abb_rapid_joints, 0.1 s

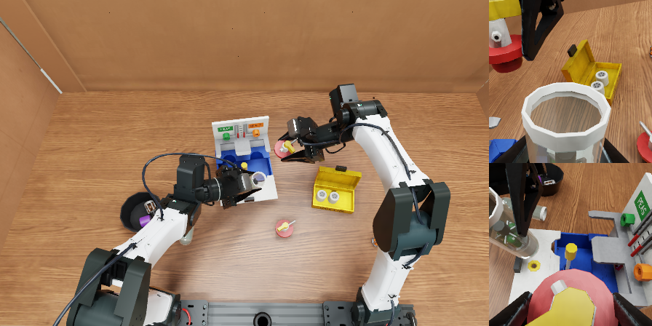R joints 9 114 100 -65 -58 -87, 388 -49 222, -3 85 -53, 98 12 14, 52. L joints -15 82 36 17 52 40, 307 31 187, 31 -90 -30, -94 -24 -26, 39. Camera -18 47 923, 46 1 -89, 1 -100 -1
T_ROB_R: MoveAbsJ [9.3,114.2,100.3,-65.4,-57.5,-87.4], vmax, fine, tool0;
T_ROB_R: g_MoveTo 52.3;
T_ROB_L: MoveAbsJ [-15.2,82.2,36.3,16.7,52.3,40.2], vmax, fine, tool0;
T_ROB_L: g_MoveTo 38.6;

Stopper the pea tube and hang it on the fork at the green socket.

T_ROB_R: MoveAbsJ [11.6,105.6,92.6,-62.9,-61.6,-88.6], vmax, fine, tool0;
T_ROB_R: g_MoveTo 40.1;
T_ROB_L: g_MoveTo 28.7;
